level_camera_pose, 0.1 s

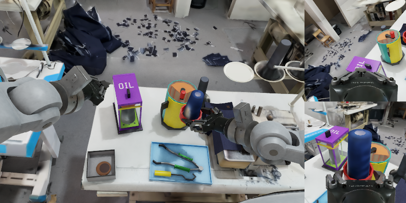R 190 654 479, -51 56 66, 79 0 61, 78. L -94 526 486, 36 56 74, 65 42 -63, 0. Camera 854, 6 78 63, 100 -8 0
R548663370449556566579500561078 L477632372536556574565542437000

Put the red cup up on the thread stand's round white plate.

R559653376460554574588500547038 L477632371536557574565541436000
